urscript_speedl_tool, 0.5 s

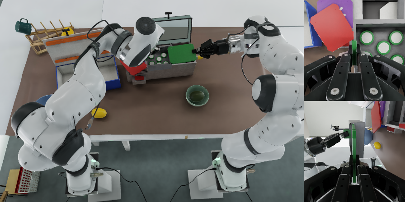R 217 876 713, -99 11 -13, 11 99 2, 7. L -27 864 682, -2 93 36, 99 -2 11, 9. Camera 1163, 0 90 44, 100 0 0

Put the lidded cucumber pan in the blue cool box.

speedl(in_tool([0.000, -0.003, 0.034, 0.00, 0.00, 0.00]), a=5) # right
rq_move(255) # right
speedl(in_tool([0.004, 0.002, -0.004, -0.01, 0.01, 0.00]), a=5) # left
rq_move(255) # left
